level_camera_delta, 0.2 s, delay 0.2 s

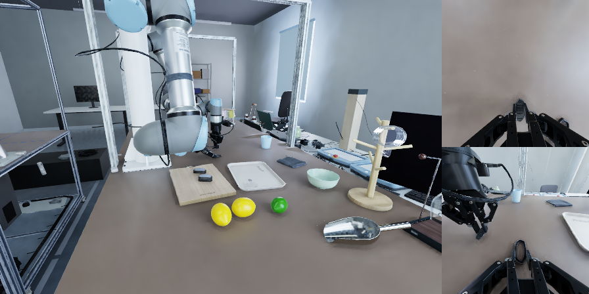R -46 449 1228, 73 57 37, 45 1 -89, 29. L -31 434 1371, 0 100 0, 58 0 -82, 21. Camera 464, 0 31 95, 100 0 0

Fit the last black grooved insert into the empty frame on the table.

R500500500500500500471 L515486406500519500479
